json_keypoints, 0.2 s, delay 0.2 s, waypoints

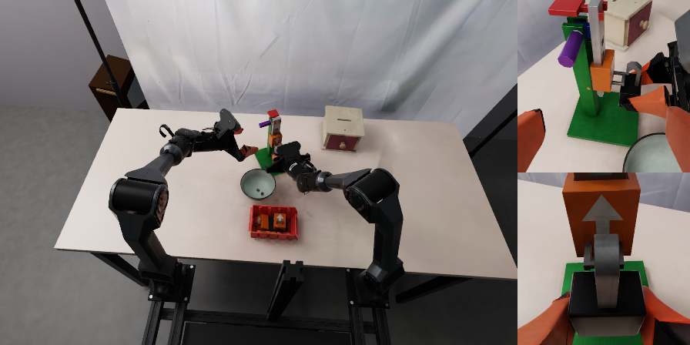R 431 -32 99, 80 34 -50, 39 -92 0, 44. L 404 89 215, 47 -73 -50, -84 -54 1, 90. Camera -193 48 943, 54 0 -84, 2 -100 2
{"right": {"points": [335.9, -72.6, 159.5, 418.9, -2.5, 99.5, 443.8, -61.5, 99.2]}, "left": {"points": [347.5, 176.4, 275.3, 357.6, 59.2, 215.6, 449.8, 119.0, 214.8]}}

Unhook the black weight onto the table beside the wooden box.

{"right": {"points": [316.6, -89.6, 157.8, 408.3, -39.1, 98.3, 416.2, -57.5, 98.2]}, "left": {"points": [347.0, 177.1, 274.9, 357.1, 59.8, 215.2, 449.5, 119.9, 214.4]}}
